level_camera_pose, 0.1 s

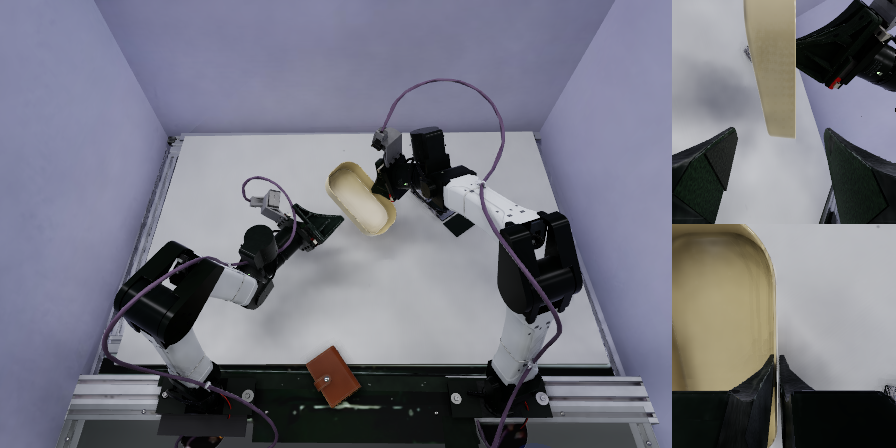R 78 750 580, -69 54 49, 63 10 77, 2. L -30 745 479, 64 2 76, 39 -87 -31, 72. Camera 885, -2 84 53, 100 2 0
R519687395431554549563510577002 L492686370564502576539413469072

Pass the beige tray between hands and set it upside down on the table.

R519683396430550551562508578000 L493686369565500576538413468072
